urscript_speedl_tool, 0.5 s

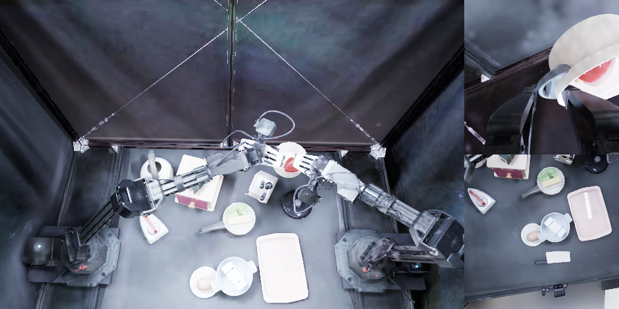R 274 1057 496, -6 87 48, -93 -23 30, 26. L 156 1053 548, 52 66 54, -82 23 52, 24. Camera 1242, 2 89 45, 100 -2 0

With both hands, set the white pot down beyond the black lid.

speedl(in_tool([-0.020, 0.014, 0.096, 0.00, -0.01, 0.02]), a=5) # right
rq_move(253) # right
speedl(in_tool([0.011, 0.062, 0.083, 0.02, 0.01, 0.02]), a=5) # left
rq_move(255) # left
